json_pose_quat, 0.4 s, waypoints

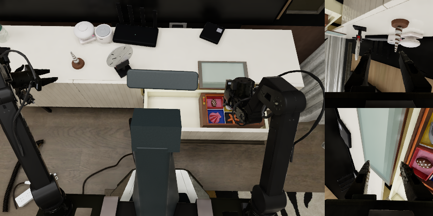R 434 -275 195, 75 1 -66, -66 -2 -75, 55. L 432 434 262, 52 -61 -59, 69 71 -13, 49. Camera -5 -12 1069, 36 0 -93, 3 -100 1
{"right": {"position": [0.434, -0.275, 0.195], "rotation": [0.291, -0.651, 0.638, -0.290], "gripper": 0.055}, "left": {"position": [0.432, 0.434, 0.262], "rotation": [0.393, 0.307, 0.839, -0.220], "gripper": 0.049}}

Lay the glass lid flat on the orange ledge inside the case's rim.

{"right": {"position": [0.439, -0.274, 0.161], "rotation": [0.302, -0.646, 0.633, -0.301], "gripper": 0.054}, "left": {"gripper": 0.050}}
